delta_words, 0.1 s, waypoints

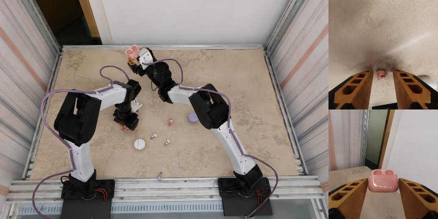R -122 771 720, -65 -12 75, 76 -22 62, 60. L -164 936 449, -5 99 -11, 88 -1 -48, 35. Camera 950, 0 87 50, 100 -1 0

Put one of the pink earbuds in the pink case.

R right 0 tipaway 0 close 42 L left 3 down 1 away 2 tipleft 1 close 18
